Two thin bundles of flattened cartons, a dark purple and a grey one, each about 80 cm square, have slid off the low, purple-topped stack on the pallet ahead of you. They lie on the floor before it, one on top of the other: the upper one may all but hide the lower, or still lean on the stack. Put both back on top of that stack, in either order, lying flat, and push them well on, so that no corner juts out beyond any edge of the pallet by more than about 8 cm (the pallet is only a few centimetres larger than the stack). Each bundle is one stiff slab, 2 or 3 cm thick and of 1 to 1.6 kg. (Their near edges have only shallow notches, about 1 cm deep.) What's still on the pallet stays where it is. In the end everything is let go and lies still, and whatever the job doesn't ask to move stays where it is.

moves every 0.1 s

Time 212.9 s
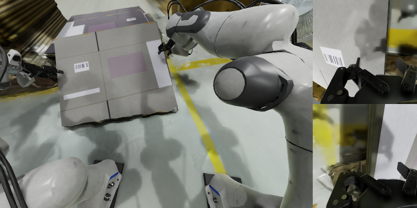C560 R514607428448577536416460464088e566539287 L323607384534578553408539501087e391515282

R520510478497498500500 L496509473499498498500
R521509477497498500500 L496509472
R520508467497498503500 L499511465501498497500
R516507459497498505500 L504511461502498496500
R512507456497498505500 L507510463502499496500
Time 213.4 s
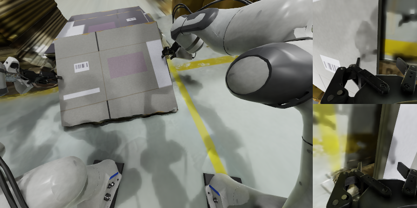C560 R521612421447578532417458463088e570533286 L321612373535578552409541499087e390513280

R510508451496497505500 L510509461503499496500
R509508447496497505500 L513509460504499495500
R508508447496498505500 L515508461505499494500
R508509445497498505500 L516508459506498494500
R508509444497498505500 L515508459506498494500
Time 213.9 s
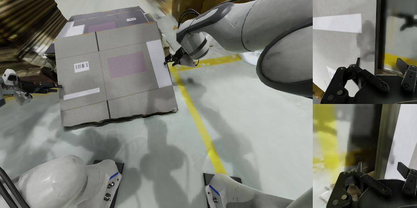C560 R524617408442577526420453462088e575524282 L324617359539576552411545500087e390509275

R508509445497498505500 L515508460506498494500
R509508445497498505500 L515508460506498494500
R510508445497498505500 L514508460506498494500
R509508447497499505500 L513507461506497494500
R509508447497499505500 L512507461506497495500
